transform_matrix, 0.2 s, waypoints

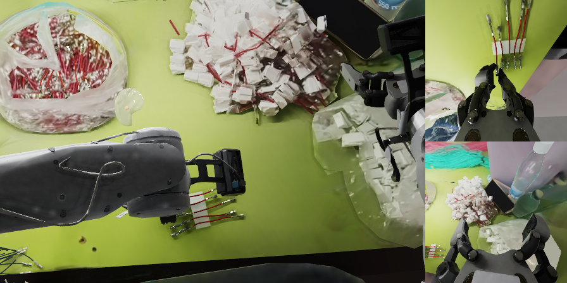R 469 -285 195, 83 11 -54, 14 -99 1, 121. L 320 49 29, 0 0 -100, -100 -3 0, 4. Camera 191 -8 1007, 22 -2 -98, -11 -99 0
right matrix: 0.537 0.135 0.833 0.469 0.082 -0.991 0.108 -0.285 0.840 0.010 -0.543 0.195; gripper: 0.121
left matrix: 0.030 -1.000 0.004 0.320 -1.000 -0.030 -0.001 0.049 0.001 -0.004 -1.000 0.029; gripper: 0.004

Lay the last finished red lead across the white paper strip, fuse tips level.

left matrix: 0.031 -0.999 0.004 0.321 -1.000 -0.031 -0.001 0.048 0.001 -0.004 -1.000 0.019; gripper: 0.000
